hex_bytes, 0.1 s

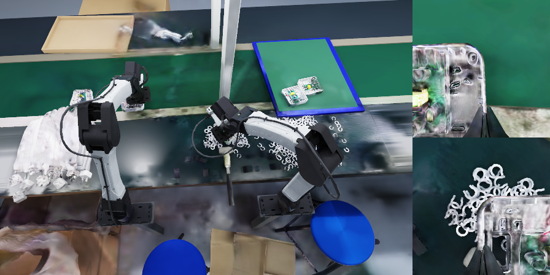R 45 821 448, -26 92 31, 79 2 61, 2. L -308 856 647, -6 92 40, 99 0 14, 2. Camera 928, -1 89 46, 100 1 0

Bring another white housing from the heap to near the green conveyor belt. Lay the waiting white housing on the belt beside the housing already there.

8B56E28AC8437F4778FFF85A7448407FA7F980BFFF
